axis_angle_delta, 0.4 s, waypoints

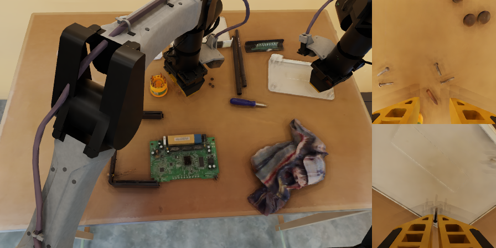R 402 -311 28, 1 0 -100, 49 -87 0, 3. L 415 31 24, -4 6 -100, -84 -54 0, 28. Camera 43 53 562, 44 -4 -90, -5 -100 2

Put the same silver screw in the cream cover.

right position: 0.0 -0.1 0.0; rotation: -0.39 -0.13 0.91 0.3; gripper: 0.0
left position: 0.2 0.4 -0.1; rotation: -0.21 -0.95 -0.22 0.2; gripper: 2.9
